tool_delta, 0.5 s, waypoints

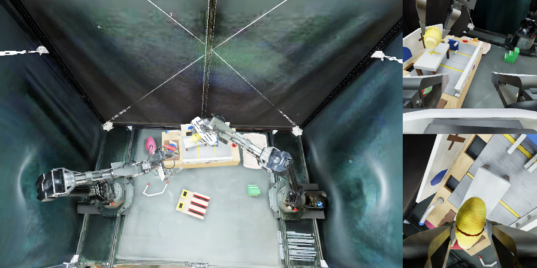R 3 1046 478, -29 95 15, 62 31 -72, 37. L -86 1055 344, 88 35 32, 38 -11 -92, 65. Camera 1249, 2 90 43, 100 -3 0

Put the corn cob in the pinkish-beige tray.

R678611464508516549463 L500500500500500500500
